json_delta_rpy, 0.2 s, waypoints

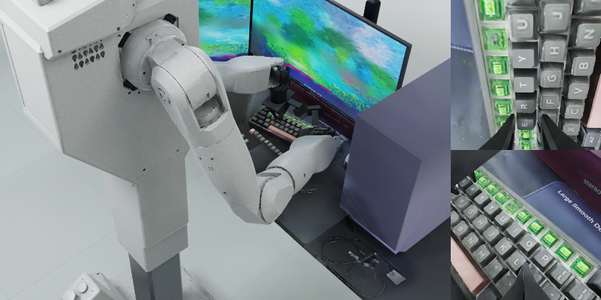R 613 -44 37, 42 66 -62, 84 -54 -1, 0. L 607 94 37, 14 2 -99, -97 -19 -14, 23. Base. Camera -638 -1107 1563, 46 55 -70, 77 -64 0

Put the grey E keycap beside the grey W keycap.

{"right": {"position": {"x": -2.0, "y": 0.5, "z": -9.3}, "rotation": {"roll": -1.8, "pitch": 0.8, "yaw": -1.3}}, "left": {"position": {"x": 1.2, "y": 0.3, "z": 0.3}, "rotation": {"roll": 0.0, "pitch": -0.2, "yaw": 0.0}, "grip": 0.00}}
